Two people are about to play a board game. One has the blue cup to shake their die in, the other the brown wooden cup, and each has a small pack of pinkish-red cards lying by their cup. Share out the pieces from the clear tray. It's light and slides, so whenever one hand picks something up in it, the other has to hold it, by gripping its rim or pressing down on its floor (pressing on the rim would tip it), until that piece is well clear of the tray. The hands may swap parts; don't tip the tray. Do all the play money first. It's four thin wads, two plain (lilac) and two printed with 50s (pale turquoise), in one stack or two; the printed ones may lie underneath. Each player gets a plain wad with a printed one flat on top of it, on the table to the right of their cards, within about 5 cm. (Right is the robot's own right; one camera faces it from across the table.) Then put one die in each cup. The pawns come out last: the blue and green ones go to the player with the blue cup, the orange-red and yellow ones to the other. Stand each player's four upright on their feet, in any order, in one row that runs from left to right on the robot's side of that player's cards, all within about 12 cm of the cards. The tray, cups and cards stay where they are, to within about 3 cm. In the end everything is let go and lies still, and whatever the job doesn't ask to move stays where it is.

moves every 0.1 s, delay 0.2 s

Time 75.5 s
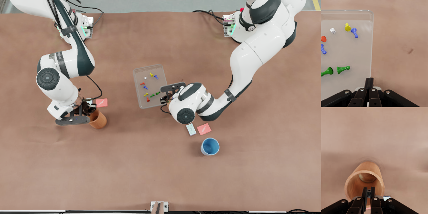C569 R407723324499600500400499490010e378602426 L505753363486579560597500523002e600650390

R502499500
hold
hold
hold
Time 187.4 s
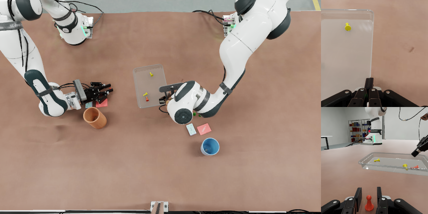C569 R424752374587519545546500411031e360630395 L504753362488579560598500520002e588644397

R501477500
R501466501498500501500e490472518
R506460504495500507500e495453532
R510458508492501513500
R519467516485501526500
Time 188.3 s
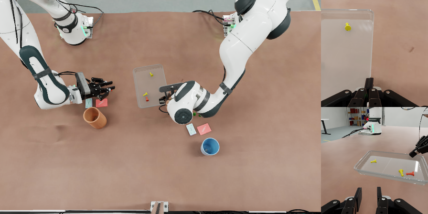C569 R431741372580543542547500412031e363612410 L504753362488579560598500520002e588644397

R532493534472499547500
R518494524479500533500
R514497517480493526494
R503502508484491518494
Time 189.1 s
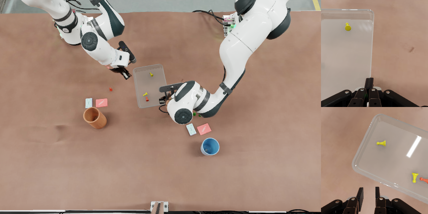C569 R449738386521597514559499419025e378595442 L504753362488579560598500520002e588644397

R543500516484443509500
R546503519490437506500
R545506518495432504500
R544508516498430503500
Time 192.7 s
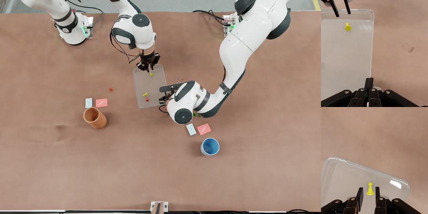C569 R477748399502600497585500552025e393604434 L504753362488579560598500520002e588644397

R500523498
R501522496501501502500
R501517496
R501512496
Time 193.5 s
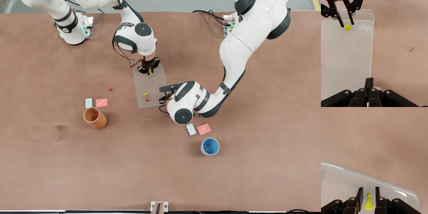C569 R477758400501600501586499551025e397609429 L504753362488579560598500521002e588644397

R499501498
R499501498
R499501498
R499501498
R499501498
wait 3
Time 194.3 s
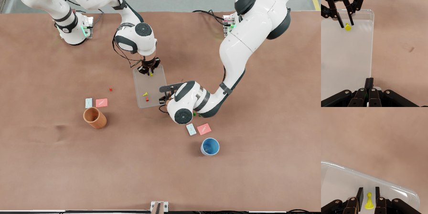C569 R477758399500600500585500552025e397609429 L504753362488579560598500521002e588644397

hold
hold
hold
R499500500501500500475
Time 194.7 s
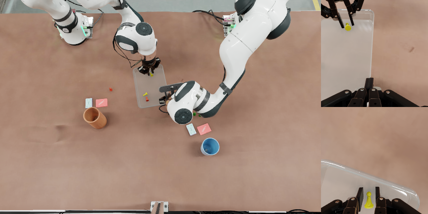C569 R477758399500600500585500552025e398609429 L504753362488579560598500521002e588644397

R499500500501500500475
R499500500501500500476
R498500500501500500491
R499500501501500500493
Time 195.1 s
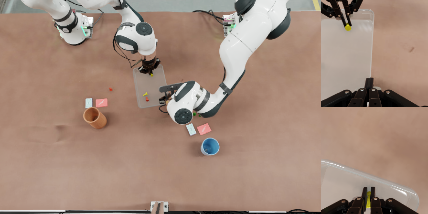C569 R478758399500600499586500552009e398609429 L504753362487579560598500521002e588644397

R499500501501500500493
R499500501501500500493
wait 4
R499495501
R499490501
R499478501
R498466501
R492455500504504502493
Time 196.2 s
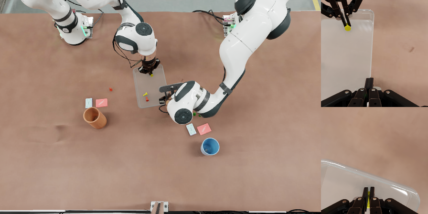C569 R478757399500600500586500551007e397609429 L504753362487579560598500521002e588644397

R485447498507508504493
R471449493515517507493
R460455489521524509493
R451469484529532508493
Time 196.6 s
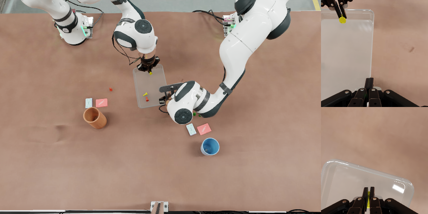C569 R474747398497600506591500542007e392605431 L504753362487579560598500521002e588644397

R448481482533536505493
R447489481537539501493
R449494481538540497493
R453497481538541492493
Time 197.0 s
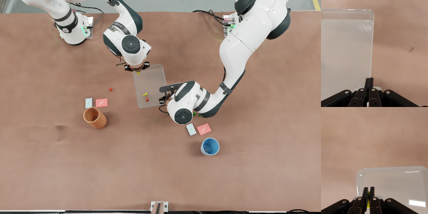C569 R459739393495594532599502511007e385603429 L504753362487579560598500521002e588644397

R456498480537541489493
R457497480536541484493
R458495478534541480493
R458495477531542475493e440525464
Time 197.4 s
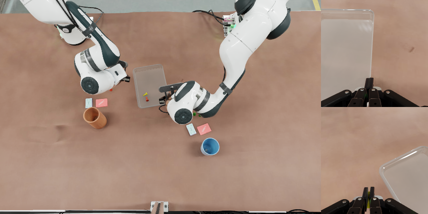C569 R441739386521576562594502466007e374606418 L504753362487579560598500521002e588644397

R458496476529542472493e433528467
R461502479524539472493
R466508481519536472493
R480514486512526478493
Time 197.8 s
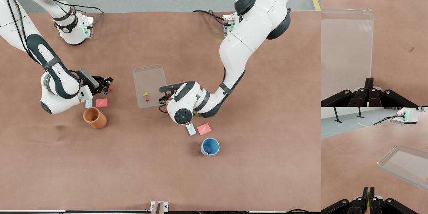C569 R422739378567542561567502425007e355615407 L504753362487579560598500521002e588644397

R492518490507518483493e459537481
R504518494503509489493e471531485
R511516493500504493493
R512513491498502495493
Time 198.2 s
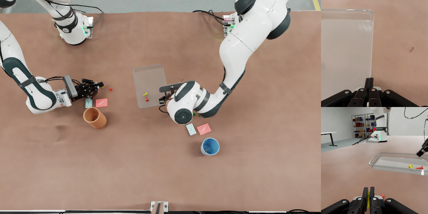C569 R413746376585522547548503412007e341624401 L504753362487579560598500521002e588644397

R510512491497501497493
R507508493497500498493e486514496
R505506494497500498493e483512499
R504502496497500498493
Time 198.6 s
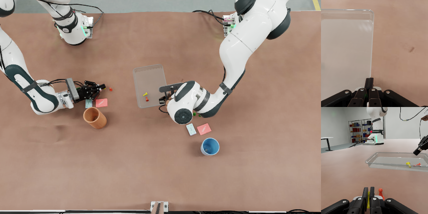C569 R415751375587520546546503411007e337630398 L504753362487579560598500521002e588644397

R502499496
R501498496
R502498497
R502498498
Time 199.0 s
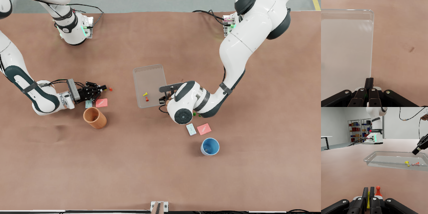C569 R416752374587519545545501411007e334632398 L504753362487579560598500521002e588644397

R503498498
R502498498
R502499498
R502499498
R502499498
R501499499
hold
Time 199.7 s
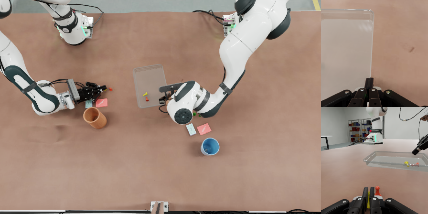C569 R416751374587519545546500411007e334632398 L504753362487579560598500521002e588644397

hold
hold
hold
hold
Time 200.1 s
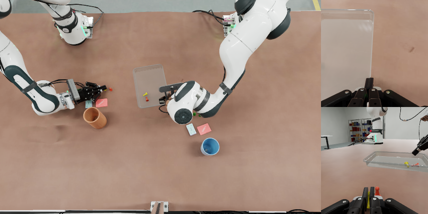C569 R416751374587520545546500411007e334632398 L504753362487579560598500521002e588644397

hold
R501500499500500500523
R500500499500500500523
R500500499500500500523
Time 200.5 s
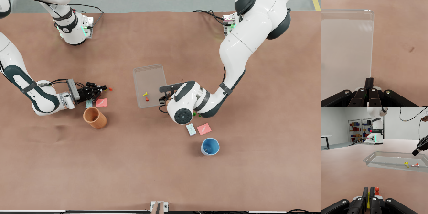C569 R416751374587519545546500411007e333632398 L504753362487579560598500521002e588644397

R500500500500500500513
hold
hold
hold
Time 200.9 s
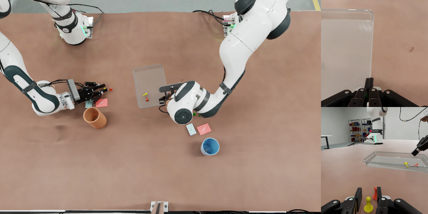C569 R416751373587519545546499411031e333632398 L504753362487579560598500521002e588644397

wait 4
R500494500
R500489500
R500478500
R500467501e493477517
R506459500497499505500e501462524
R512455501495498510500
R525466502489491521500
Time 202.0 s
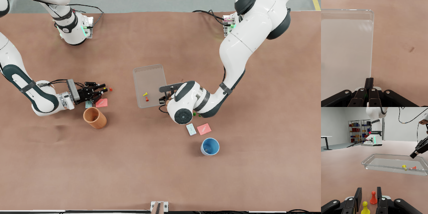C569 R417748372588518545546499411031e333631399 L504753362487579560598500521002e588644397

R538478503483483529500
R551488503476472535500
R559495501471463536500
R562497495466457534500
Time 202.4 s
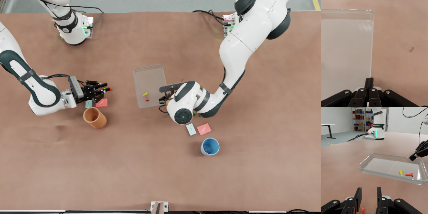C569 R427739369576541551557497418031e342620405 L504753362487579560598500521002e588644397

R563498488464455529500
R561499483461455523495
R557501480460455518495
R554504479459456513495
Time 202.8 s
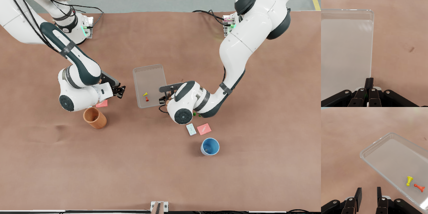C569 R444739369535576555586497449031e363613408 L504753362487579560598500521002e588644397

R553505479459455509500
R548509482462459504500
R543513484466463501500
R528516488475473500500
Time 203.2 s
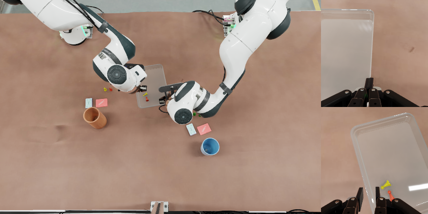C569 R466742363502598520600497502026e381614412 L504753362487579560598500521002e588644397

R514520492484482500500
R502519495491490501500
R497517495496495501500
R496512496498498501500
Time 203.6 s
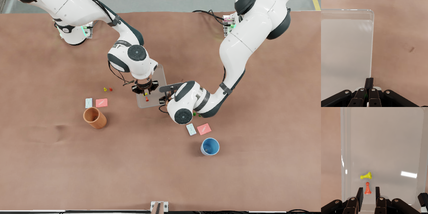C569 R475746361501600499597499525026e388614415 L504753362487579560598500521002e588644397

R496508498
R498504499
R498501499
hold
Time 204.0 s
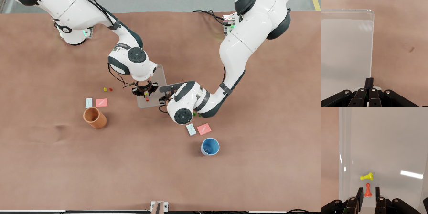C569 R474750360502600498596499526026e389616414 L504753362487579560598500521002e588644397

R498500499
R498500499
R498500499
hold
hold
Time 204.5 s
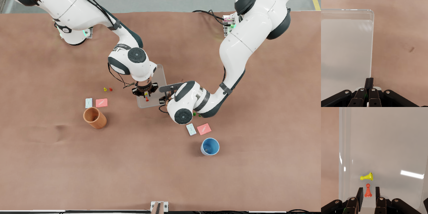C569 R474751360501600498596499527026e389616414 L504753362487579560598500521002e588644397

R499498500
R499497499
R498496499
R498496499
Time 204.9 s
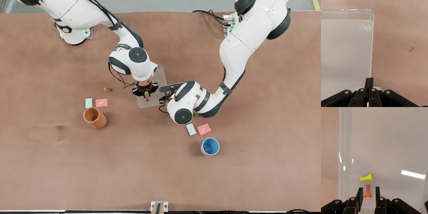C569 R474751360501600497596500527026e390616414 L504753362487579560598500521002e588644397

R498496499
R499496499
R499496499
R499496499
R498497499
R498497500
R498497500
R498498500
R498498500
R498498501
R498498501
R498498501
R498498501
R498503499
R497508498501500501500
R497513498
R498518498503500501500
R500521500503500501500
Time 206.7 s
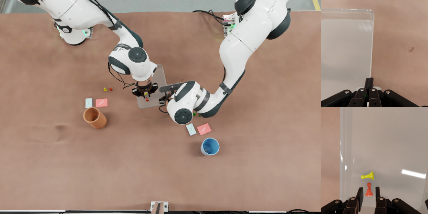C569 R473751359501600496596500527026e390616414 L504753362487579560598500521002e588644397

R502522501504500500500
R504520500503500500500
R506516498
R506512498
